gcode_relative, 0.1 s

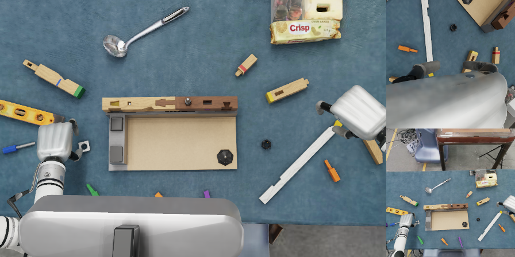R 388 -353 216, -2 28 -96, 72 67 19, 40, tips 3 96 122, -9 130 148, -17 78 93, -35 75 87, -51 83 81. L 353 263 64, 7 -33 -94, 98 18 1, 36, tips -1 88 123, 19 120 151, 18 80 75, 34 84 73, 51 87 68. Camera 226 -42 1136, 15 0 -99, 0 -100 0

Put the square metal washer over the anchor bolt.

T1 G91 G1 X0.0 Y0.0 Z0.0 A0.0 B0.0 C0.0 S46.4
T2 G91 G1 X-0.5 Y1.9 Z-2.0 A-0.2 B0.3 C0.4 S42.0
